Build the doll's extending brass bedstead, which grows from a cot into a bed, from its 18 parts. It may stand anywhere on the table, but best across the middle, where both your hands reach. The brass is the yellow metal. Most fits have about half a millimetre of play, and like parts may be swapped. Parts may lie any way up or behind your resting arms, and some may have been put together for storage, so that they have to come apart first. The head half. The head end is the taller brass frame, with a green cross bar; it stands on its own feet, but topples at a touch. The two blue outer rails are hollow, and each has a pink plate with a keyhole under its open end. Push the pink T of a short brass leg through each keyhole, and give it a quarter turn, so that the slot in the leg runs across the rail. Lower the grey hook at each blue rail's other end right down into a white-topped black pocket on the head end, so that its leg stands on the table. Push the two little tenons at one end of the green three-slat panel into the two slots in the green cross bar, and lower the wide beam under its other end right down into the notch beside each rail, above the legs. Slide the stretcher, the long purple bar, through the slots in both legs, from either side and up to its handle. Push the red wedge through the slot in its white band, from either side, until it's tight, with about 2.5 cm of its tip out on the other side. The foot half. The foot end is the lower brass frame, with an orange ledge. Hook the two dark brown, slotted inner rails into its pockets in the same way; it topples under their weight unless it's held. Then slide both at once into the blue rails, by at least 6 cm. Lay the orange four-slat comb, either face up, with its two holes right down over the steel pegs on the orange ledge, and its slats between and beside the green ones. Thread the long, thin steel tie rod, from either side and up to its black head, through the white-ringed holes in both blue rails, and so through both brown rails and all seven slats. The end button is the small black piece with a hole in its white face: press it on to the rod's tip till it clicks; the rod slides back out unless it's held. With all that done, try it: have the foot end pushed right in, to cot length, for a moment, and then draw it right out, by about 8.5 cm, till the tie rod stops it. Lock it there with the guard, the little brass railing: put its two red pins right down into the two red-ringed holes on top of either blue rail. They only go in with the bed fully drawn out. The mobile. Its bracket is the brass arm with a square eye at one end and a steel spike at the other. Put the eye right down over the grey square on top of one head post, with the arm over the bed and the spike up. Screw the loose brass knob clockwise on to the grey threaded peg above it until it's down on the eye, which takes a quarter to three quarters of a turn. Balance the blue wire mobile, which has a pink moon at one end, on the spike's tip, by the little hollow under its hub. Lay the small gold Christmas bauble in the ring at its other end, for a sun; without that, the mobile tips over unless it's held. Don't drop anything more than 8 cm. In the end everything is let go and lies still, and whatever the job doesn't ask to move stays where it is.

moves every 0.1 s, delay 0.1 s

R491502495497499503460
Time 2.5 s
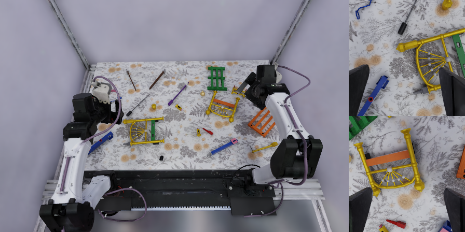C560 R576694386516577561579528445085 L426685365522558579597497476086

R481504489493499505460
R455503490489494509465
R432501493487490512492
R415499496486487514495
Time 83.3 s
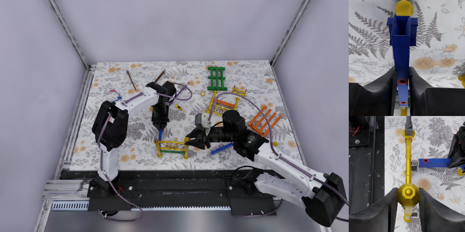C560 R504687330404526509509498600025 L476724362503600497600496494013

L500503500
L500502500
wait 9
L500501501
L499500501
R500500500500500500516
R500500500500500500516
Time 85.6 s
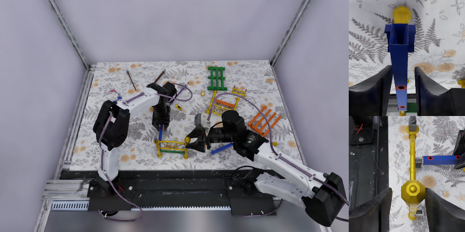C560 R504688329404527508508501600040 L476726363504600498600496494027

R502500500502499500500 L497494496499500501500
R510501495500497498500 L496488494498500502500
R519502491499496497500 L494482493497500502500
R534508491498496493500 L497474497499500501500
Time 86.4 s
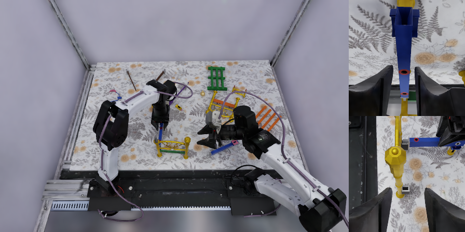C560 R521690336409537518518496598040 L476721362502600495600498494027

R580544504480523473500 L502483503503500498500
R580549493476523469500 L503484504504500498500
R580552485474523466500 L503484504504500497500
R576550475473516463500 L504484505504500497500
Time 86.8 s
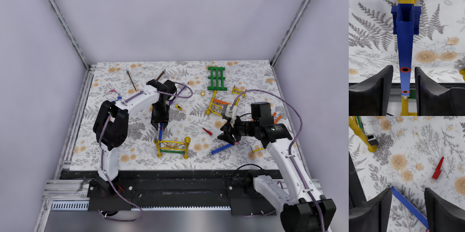C560 R545699341429562533544502590040 L475721361501600494600499494027

R574545471474511460500 L503485505504500497500
R563538470476499460500 L503488503503500498500
R553532472478490460500 L501494501
R538524479483480463500
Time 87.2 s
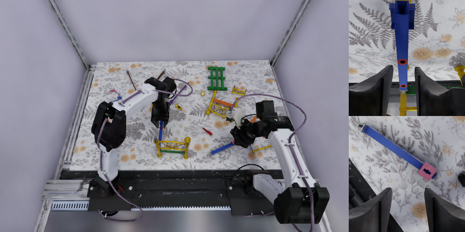C560 R564709338460588523551501586040 L476716363504600498600496494027

R526519485486473466500 L499503499
R510514492490466470500 L500503500
R501512497492463474500 L500503500
R490511501495460478500 L500503500
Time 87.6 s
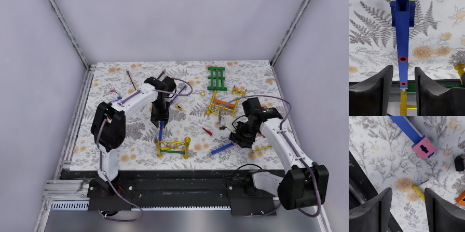C560 R567714339483598507522497598040 L476716362504600498600496494027

R482510503497459481500 L500503500
R472511504499458485500 L500503500
R464512504500458489500 L500503500
R468514498499465491500 L500503500
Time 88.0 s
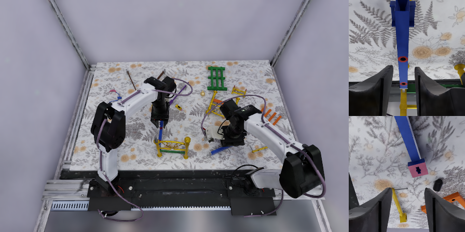C560 R556718342496600502473497596040 L476716362504600498600496494027

R474516492497471493500 L500503500
R488511491497483494500 L500503500
R499508490496491495500 L500503500
R506505490496497495500 L500503500
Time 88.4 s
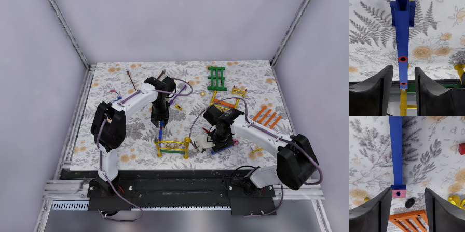C560 R548720343498600503455496589040 L476716362504600498600496495027

R509504489496498495500 L500503500
R510504489495499495500 L499503500
R510505489495499495500 L499502500
R509505488495500496500 L500502500
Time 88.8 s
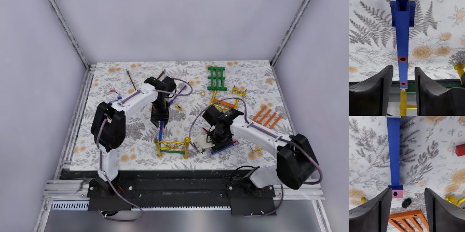C560 R549720343498600504454496589040 L476716362504600498600496495027

R508504489495500496500 L500502500
R507504490496500497500
R506504492497500497500
R504503494
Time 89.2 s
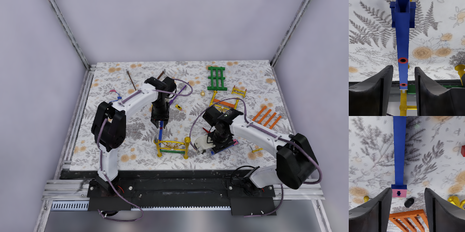C560 R550721342500600501454499589040 L476717362503600497600496495027

R502502497
hold
hold
hold
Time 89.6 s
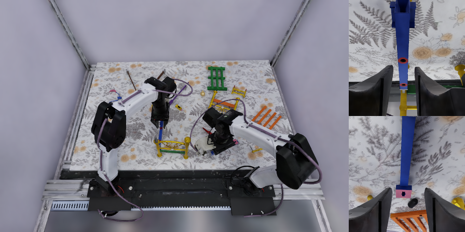C560 R551722340502600499453501588040 L476717362503600497600496495027

R497504504502502502500
R494507507503503504500
R494517506503505504500
R493522505503506504500
R493522504503505504500
R493520505503504504500
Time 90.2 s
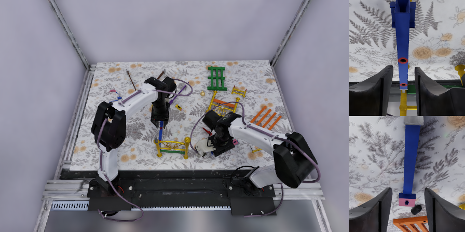C560 R552728339503600499456502590040 L476717362503600497600496495027

R492515506503503504500
R492514506503502504500
R492511505502502503500
R493510504502502503500
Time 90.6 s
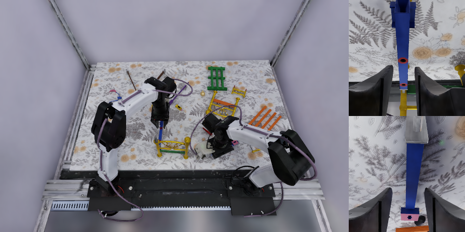C560 R552732339502600499457502590040 L476717362503600497600496495027

R494508504501502503500
R496508502
R496508502501501502500
R496506502
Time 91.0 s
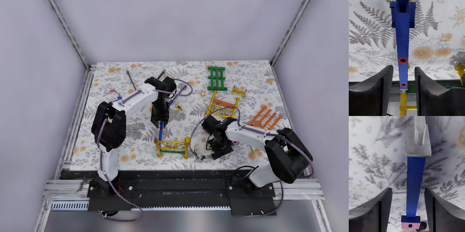C560 R552735339503600498457503590040 L476717362503600497600496495027

R496504503
R495501503501501502500
R495500504501501503500
R495500504501501503500
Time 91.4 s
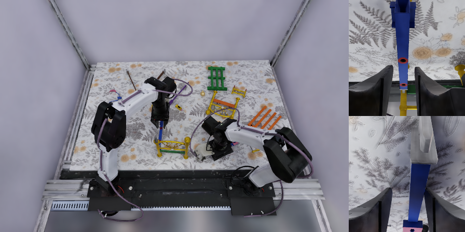C560 R552736338503600498457503590040 L476717362503600497600496495027

R495499504501501503500
R495499504501501503500
R495499503
R495499503
R496499502
R497499502
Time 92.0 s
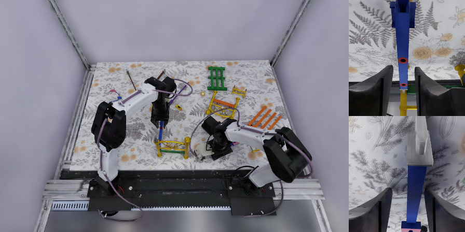C560 R551736339502600498457502590040 L476717362503600497600496495027

R498499501
R498499501
R499499501
R499499501
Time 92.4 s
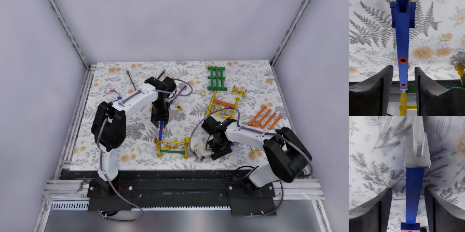C560 R551736339501600498458502591040 L476717362503600497600496495027

R499499502
R499499502
R499499502
R499499502
R499499501
R499499501
R499499502501500500460
R499499502501500500460
R500499501501500500473
R501500500500500499488
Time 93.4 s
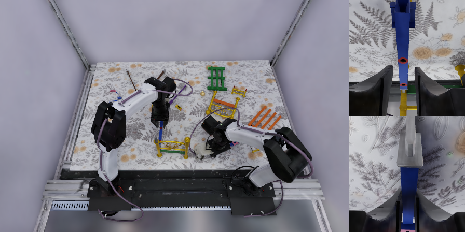C560 R550736339501600499458501591013 L476717362503600498600496495027

R501500500500500499488
R501500500500500499488
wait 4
R504496497499500498490 L491494497498502501500
R507493493497500497490 L481489493496504502500
R503482496499500500490 L465472494497503501500
R499473499501500503490 L450455496498501499500
R492464504508498511490 L461445516506493489500
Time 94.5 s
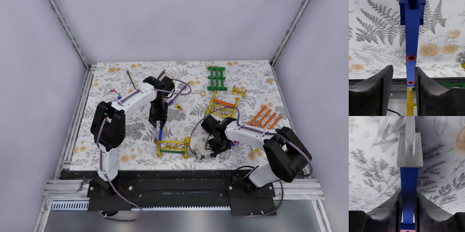C560 R551733339501600498458502591013 L470714362502600495600498493027

R486459506515497518490 L480442533513486480500
R482457506519495522490 L507452554518481471500
R480458507520495523490 L524465567520479465500
R478461509520494522490 L530473577520478461509
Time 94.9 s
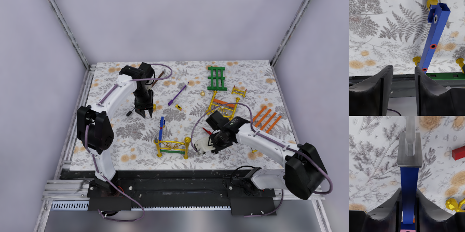C560 R546717343480596520460473588013 L463701376522597512597477512028

R474462513520494522490 L531473585521478458509
R469462521520495521490 L526470589521480455507
R465460528520496521490 L522470591520482453500
R462457534519497520490 L514473587519487451500
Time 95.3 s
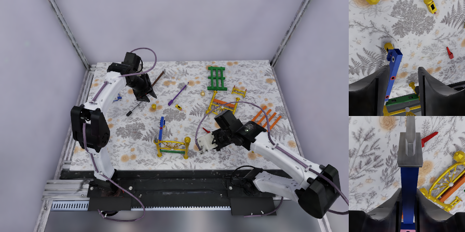C560 R541708347466588534464455581013 L466695397546582535580445523036

R459451540520497521490 L508476582518491451500
R456443543520497522490 L498479570517497451500
R455440544520497523490 L491477560518501452500
R456440542519497522490 L485484541517507455500
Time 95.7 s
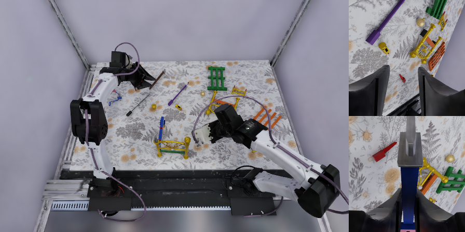C560 R532698356454576545470439573013 L463695418568552551547415524036

R456440542519496522490 L481491525516511458500
R457440543519496522490 L481504505513517463500
R457440544518495522490 L481514490511520467500
R457441546518495522490 L490528479506520474500
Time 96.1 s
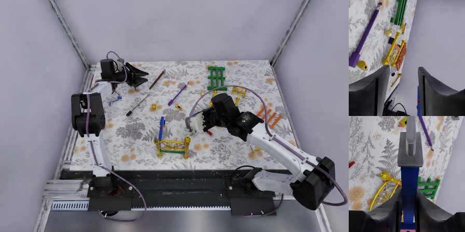C560 R520685369441562552479426564013 L454702425585518550510402518036

R457441548518494522490 L497539472502519479500
R457444549518493522490 L508533474501517486500
R457446550518492521490 L512524479501514490500
R458450551518491520490 L511507485503510495500
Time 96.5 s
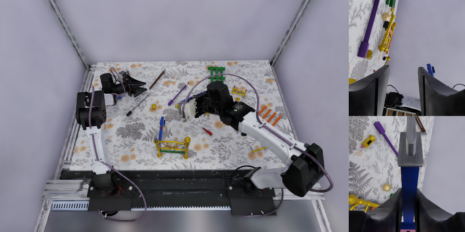C560 R510679381433550555486419557013 L454715420591508541498403523036

R458452552518491519490 L507497489505507497500
R460456553518490519490 L506495491505506498500
R461459553519489518490 L504497492504505499500
R463464552520488518490 L503499492503505499500
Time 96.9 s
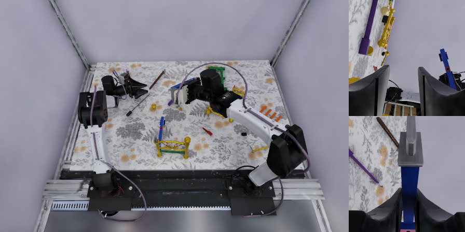C560 R498676399424536553494414550013 L455714420592505539497402520036

R463467551521487517490 L503500492502504499500
R463475546521484517490 L503500493502504499500
R462479542522482516490 L503501495
R463489533522479515490 L502502498
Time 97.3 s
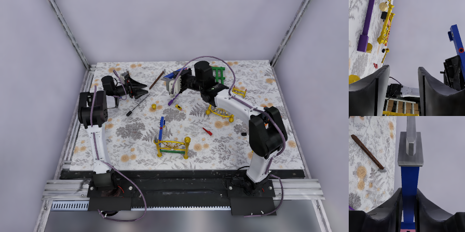C560 R488680414415524547498410543013 L455713418593503536497402518036

R463496527522477514490 L500503499
R464504513521474513490 L499503501
R464509504521472512490 L499502501
R465513489521470512490 L499501502
